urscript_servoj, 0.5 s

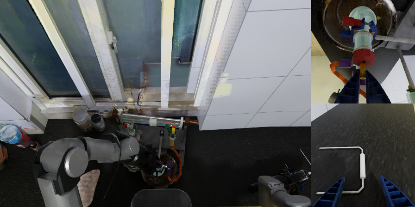R joints -30 -80 82 -83 -7 60 55, 269 -709 36, 28 -82 -50, -94 -34 4, 61. L joints 43 178 41 -118 -159 11 6, 320 -26 193, 5 -50 -87, 100 8 1, 9. Camera 45 -24 1316, 45 1 -89, -1 -100 -2
servoj([-0.5214, -1.3955, 1.4285, -1.4428, -0.1216, 1.0469, 0.9571]) # right
rq_move(103) # right
servoj([0.7504, 3.0981, 0.7210, -2.0562, -2.7664, 0.1887, 0.1017]) # left
rq_move(233) # left

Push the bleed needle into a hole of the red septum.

rq_move(101) # right
servoj([0.7493, 3.1036, 0.7247, -2.0561, -2.7648, 0.1840, 0.0990]) # left
rq_move(255) # left
